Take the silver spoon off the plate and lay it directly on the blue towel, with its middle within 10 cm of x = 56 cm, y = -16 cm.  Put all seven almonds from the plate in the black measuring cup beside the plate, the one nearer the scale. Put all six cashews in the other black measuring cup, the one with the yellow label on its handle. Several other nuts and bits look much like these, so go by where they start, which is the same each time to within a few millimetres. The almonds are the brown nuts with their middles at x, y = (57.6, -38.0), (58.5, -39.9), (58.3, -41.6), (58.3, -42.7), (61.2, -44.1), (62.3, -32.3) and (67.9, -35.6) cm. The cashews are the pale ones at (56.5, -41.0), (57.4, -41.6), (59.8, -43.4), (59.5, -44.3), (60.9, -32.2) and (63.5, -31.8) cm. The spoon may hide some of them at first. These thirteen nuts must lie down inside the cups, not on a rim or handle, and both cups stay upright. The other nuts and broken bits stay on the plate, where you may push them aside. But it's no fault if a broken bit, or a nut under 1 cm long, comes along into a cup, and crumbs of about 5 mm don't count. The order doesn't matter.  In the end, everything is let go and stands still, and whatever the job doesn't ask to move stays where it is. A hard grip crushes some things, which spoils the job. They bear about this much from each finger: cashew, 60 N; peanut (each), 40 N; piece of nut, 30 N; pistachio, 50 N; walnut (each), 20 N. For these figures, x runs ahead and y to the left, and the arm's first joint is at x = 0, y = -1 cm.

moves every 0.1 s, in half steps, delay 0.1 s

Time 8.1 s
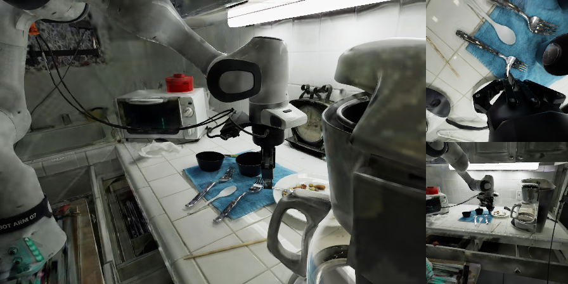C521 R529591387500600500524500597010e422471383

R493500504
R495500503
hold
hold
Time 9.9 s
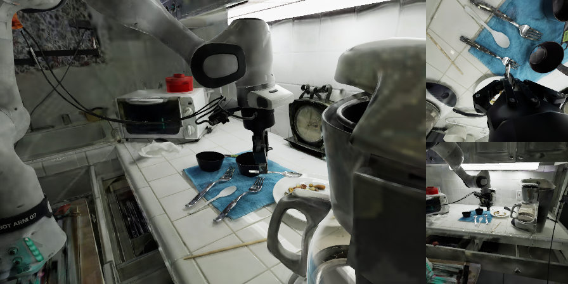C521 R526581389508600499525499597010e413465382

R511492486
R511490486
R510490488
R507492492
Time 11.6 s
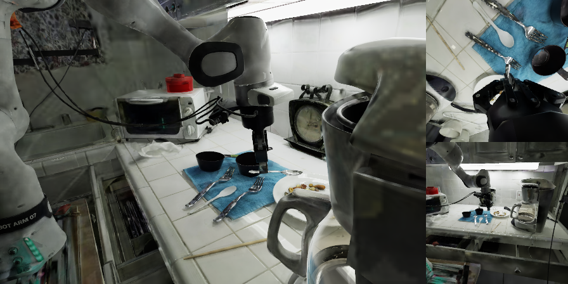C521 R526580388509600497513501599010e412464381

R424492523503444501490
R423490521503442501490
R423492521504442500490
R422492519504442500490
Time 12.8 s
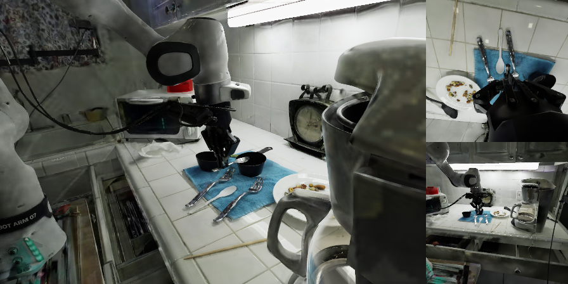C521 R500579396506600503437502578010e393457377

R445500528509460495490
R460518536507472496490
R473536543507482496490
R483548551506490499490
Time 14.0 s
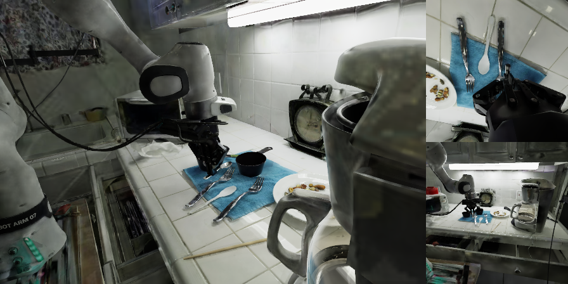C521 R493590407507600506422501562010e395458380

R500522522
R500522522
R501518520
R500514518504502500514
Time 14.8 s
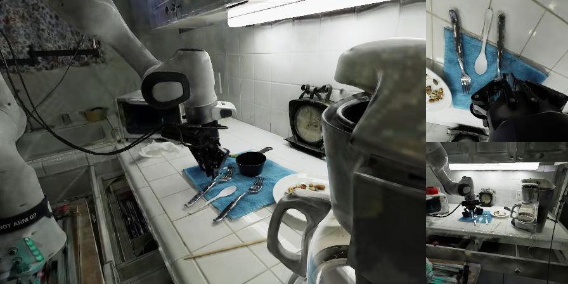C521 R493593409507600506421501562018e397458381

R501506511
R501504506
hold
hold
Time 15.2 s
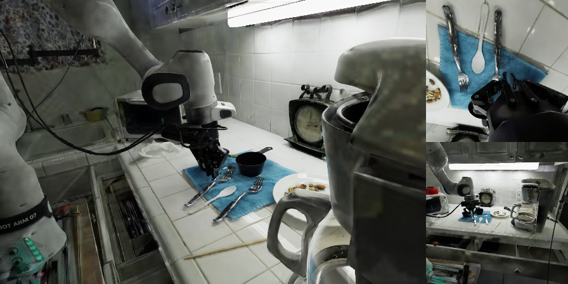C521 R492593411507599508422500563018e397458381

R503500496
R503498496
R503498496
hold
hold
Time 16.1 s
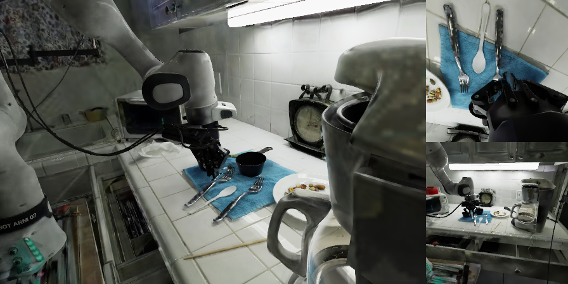C521 R493593411507599508422500562018e397458381

R497478499
R497446499
R495414498
R491408496497504504500
R488414490495508503500
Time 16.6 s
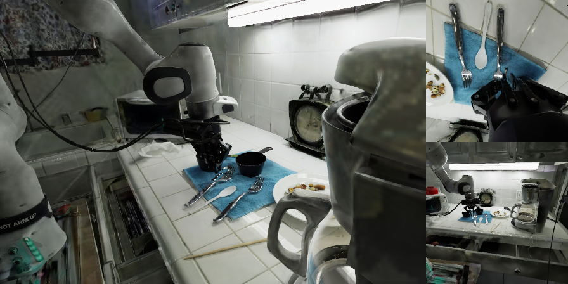C521 R495588412508599509422500562018e396458380

R506442472490512503500
R523468457487514502500
R544486441486514503500
R559496432487514505500
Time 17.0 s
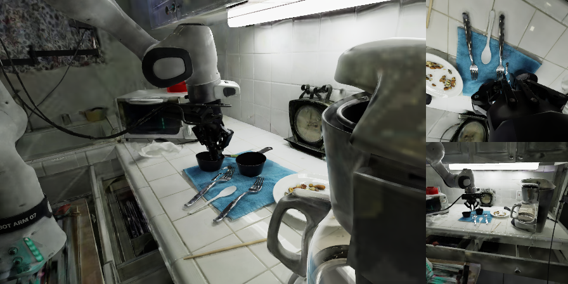C521 R497579410509599508424502565018e392457379

R571502428487514505500
R554506443488512506500
R555506445488510506500
R559504443487510505500
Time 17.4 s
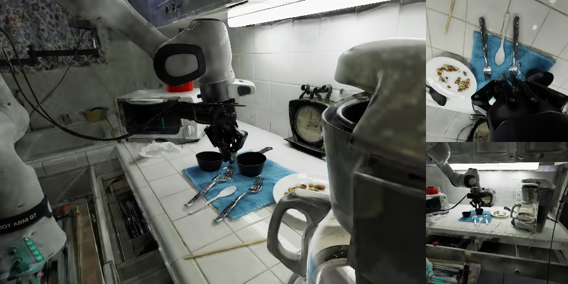C521 R506579402509599505427503569018e397458379

R569500433487510505500
R554500443488508504500
R558502441488508504500
R561502440488508504500
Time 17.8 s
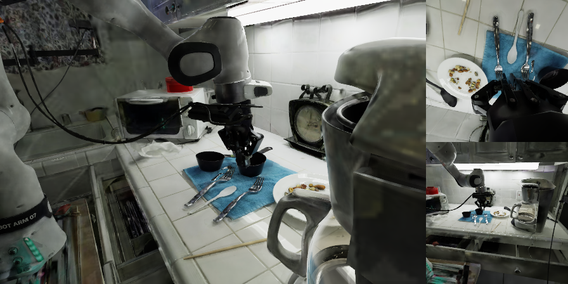C521 R516579395510599502430505571018e404461380

R568500431487508505500
R554500443488506506500
R557500440487506505500
R563500439487506505500
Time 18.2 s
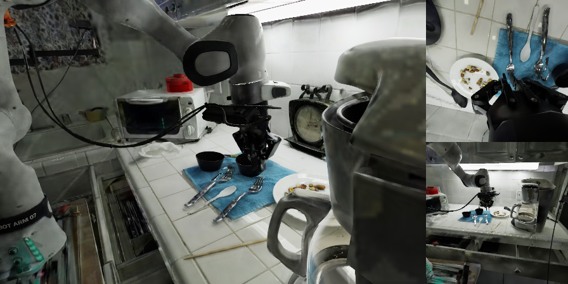C521 R525579388510599500433507574018e410464380

R570500431487506505500
R556500442488504504500
R559500439488504504500
R563500439488506504500
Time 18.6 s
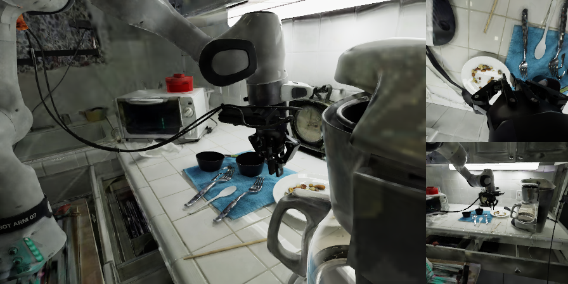C521 R534579381511599497436509576018e417467380

R571498432487508505500
R555498445489506505500
R560500442489506505500
R564500440488506504500
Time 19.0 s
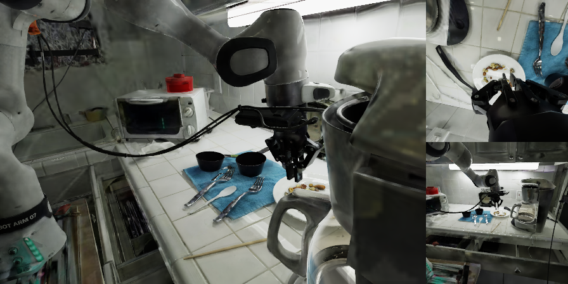C521 R543579374511599495438511578018e424472379

R569500438488508504500
R553500450489506505500
R548508458489506505500
R543514465489506505500
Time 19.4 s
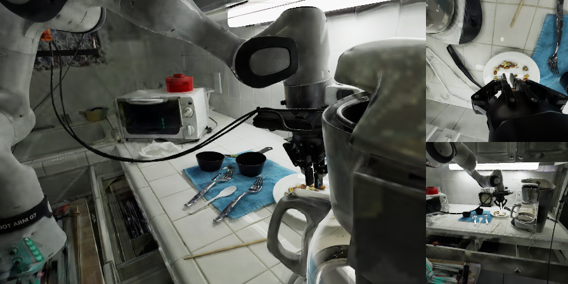C521 R551580367511599492440513579018e430478379

R540516468490506503500
R531514473491506505500
R523516479493506504500
R517514485493504504500
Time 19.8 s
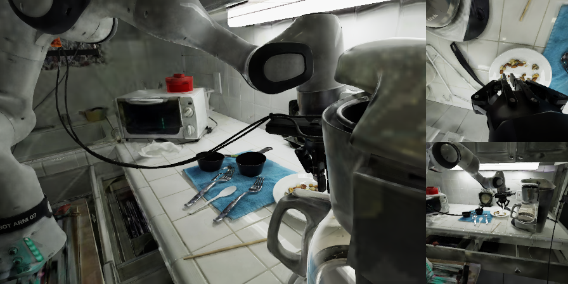C521 R557583364511599490441514580018e435483378

R512512487493504504500
R509512491495504503500
R509510491495504503500
R506506490495504503500
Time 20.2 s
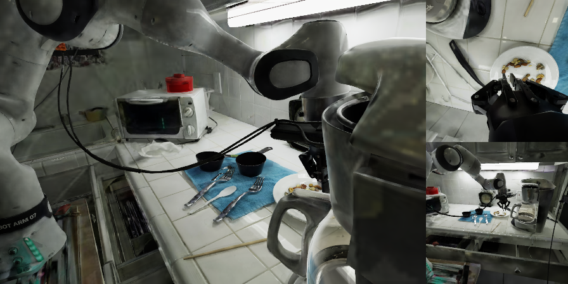C521 R559586363510599490441514579018e438486378

R506506490495504503500
R506508490495504503500
R504504491495506503500
R503500492496506502500
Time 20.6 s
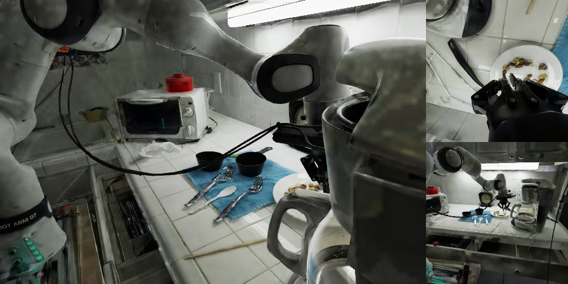C521 R560588363510599489441515579018e439487378

R503496492496506502500
R501494493496506502500
R501494493496506502500
R499494494496504502500
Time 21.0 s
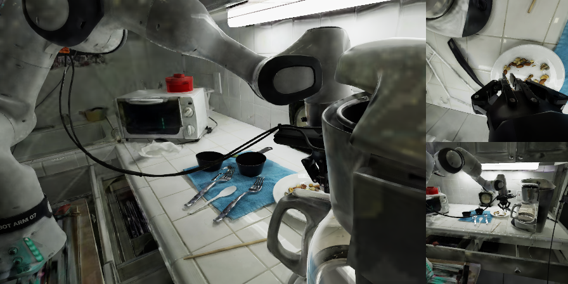C521 R560588363510599489441515579018e439488378

R497496495496504502500
R497496495496504502500
R498498496
hold
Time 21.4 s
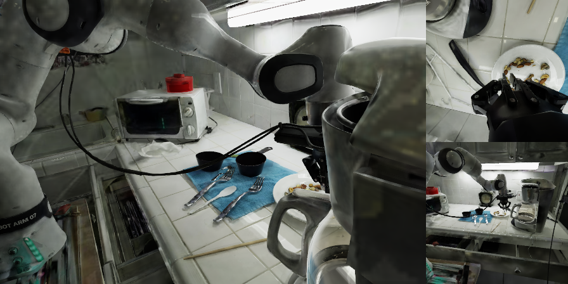C521 R560588362509599489442515580018e439488378

hold
hold
hold
hold
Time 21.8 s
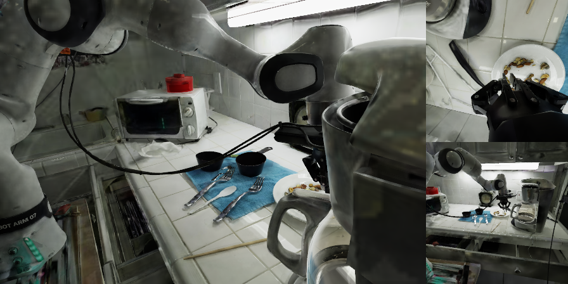C521 R560588362509599488443515581018e440488379

R498500496
hold
hold
hold
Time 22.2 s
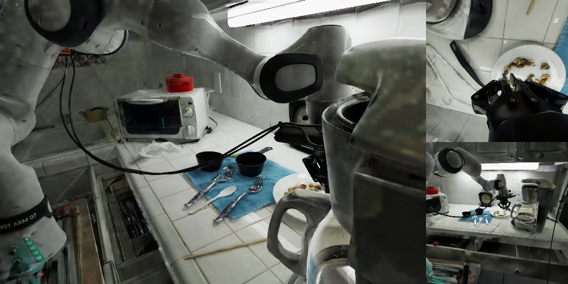C521 R560588362509599487443516580018e440488379

hold
R500502500
R502504499
R504512498
R504520498
R505524497
R508524498
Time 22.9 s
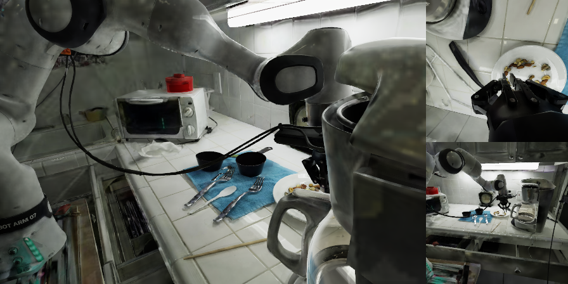C521 R560589362508599487443515580018e440489379

R513520498
R515518499
R517516498
R517516498
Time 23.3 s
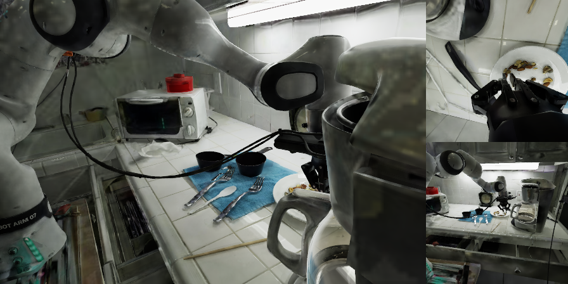C521 R559592362507599487442515580018e441490379

R520514499
R520512499
R520508499
R519506497502500495500
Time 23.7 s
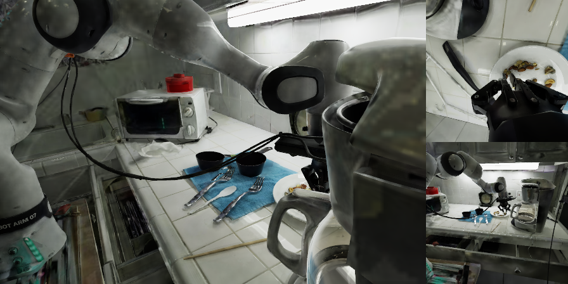C521 R559594362506599487442515580018e442491379

R517502498502500495500
R517502498502500495500
R515502499502500495500
R514502497
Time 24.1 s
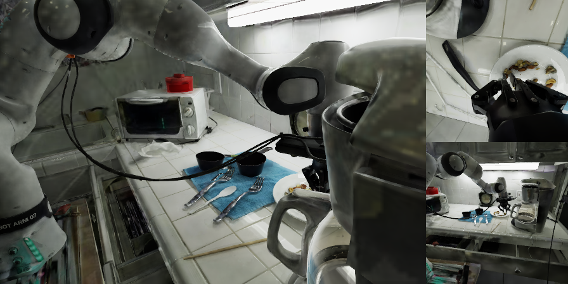C521 R560594362506599486442515580018e442492379

R513502498
R511502499
R505502502
R505502504
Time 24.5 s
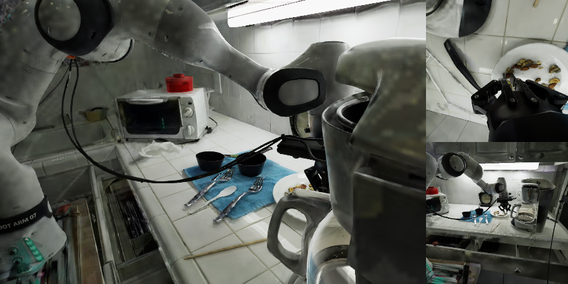C521 R561595361508599486443516580018e442492379

R501500506
R501500506
R500500504
hold
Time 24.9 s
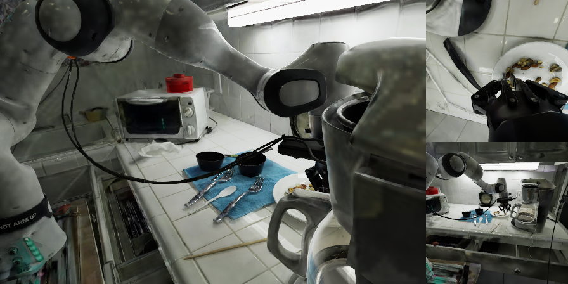C521 R562595361509599487443516580018e442492379

hold
R498504501
R498508501
R498512501
R498514501
R498512501
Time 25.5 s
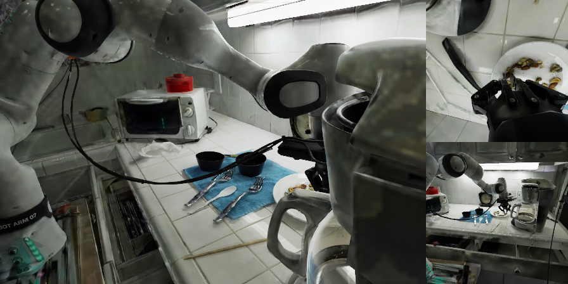C521 R562595362509599487443516580018e443493379

R498510501
R498510501
R498510501
R498510501
R498510501
R498510501
R498510501
R498510501
R498510501500500500482
R497510499500500500482
R496512500500500500485
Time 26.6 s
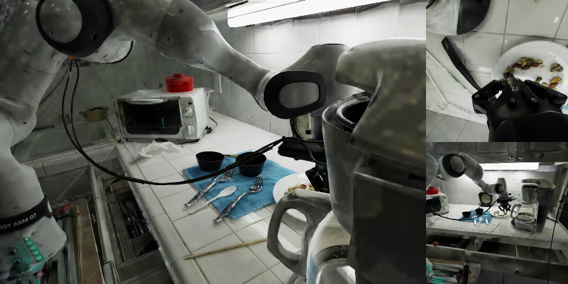C521 R562596362509599487443516581012e443493379

R496514500501500502490
R496516500501500502490
R496516500501500502490
R496514500
R496510500
R496492500
R496474500
R496452500
R496432500
R494428501
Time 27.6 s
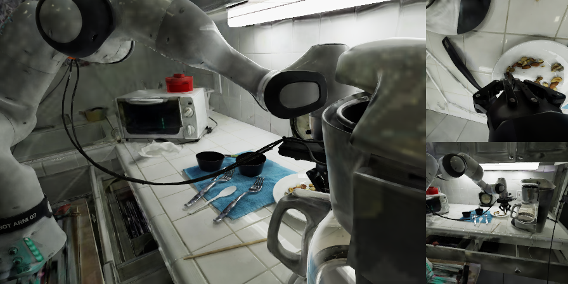C521 R563595362510599487443516581010e443493379

R487432500
R480446501
R480460501499498507490
R479468499499498507490
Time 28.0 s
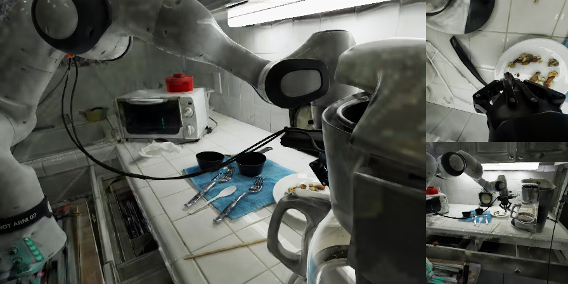C521 R564590362511599487443517581010e442491378

R479472499499498507490
R480472501499498507490
R479472499499498507490
R482472500
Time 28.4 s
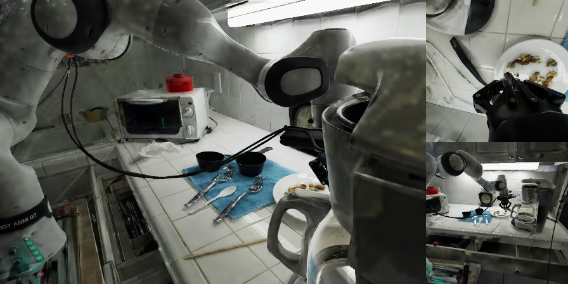C521 R563589362510599488443516581010e441491378

R488478499
R493488499
R496498500
R499506498
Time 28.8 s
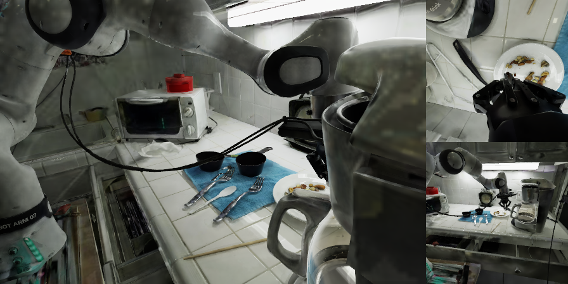C521 R562585362509599488443515581010e440489378

R499508498
R499506498
R500506500
R502506499
R502504499
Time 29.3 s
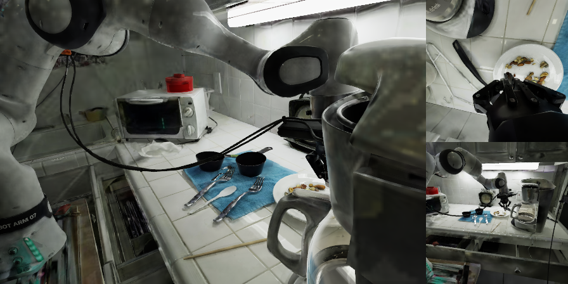C521 R561585362508599488442515580010e440489378

R503502496
R504502498
R505502497
R505502497
R505500497
R505500497
R505500497
R505500497
R505500497
R504500500
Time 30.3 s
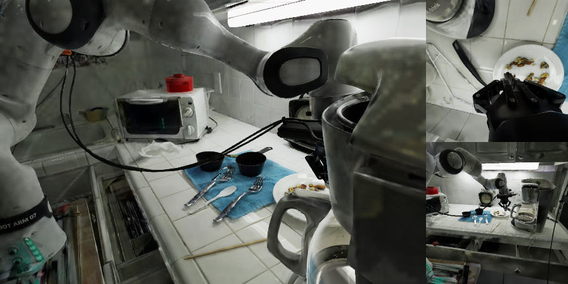C521 R561586362508599487442515580010e440489378

hold
hold
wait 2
R496490506502504499490
R493482513502506499490
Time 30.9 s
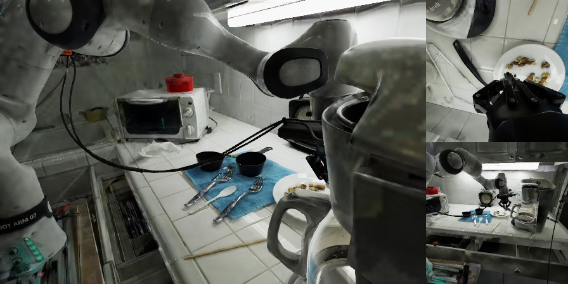C521 R561586362508599487442515580010e440489379

R476474537504510500490
R460466558505514502490
R451466563505514502490
R435472571506516504490
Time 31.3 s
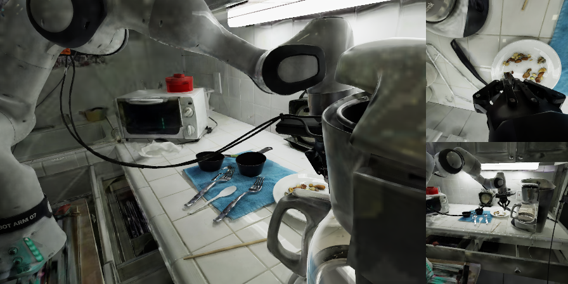C521 R561584366509599488446515583010e439488380

R423480573507516505490
R416486577507516505490
R426490558507512505490
R427490560506512504490
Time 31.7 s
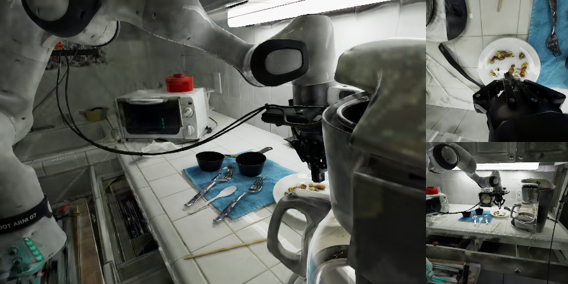C521 R555582378508599489453513587010e435483384

R428490561506514504490
R424492570506514504490
R433492559505512502490
R433490561505512502490
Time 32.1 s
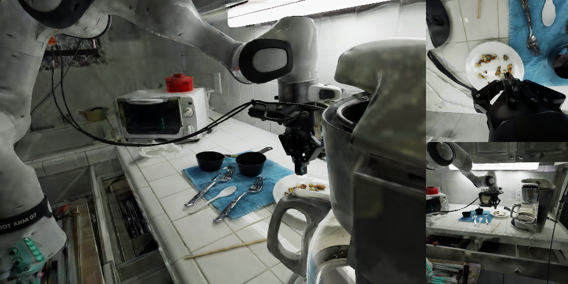C521 R548582387506599491458511590010e431479386

R430490565507512501490
R425490572508514503490
R433490559506512504490
R433490563508512503490
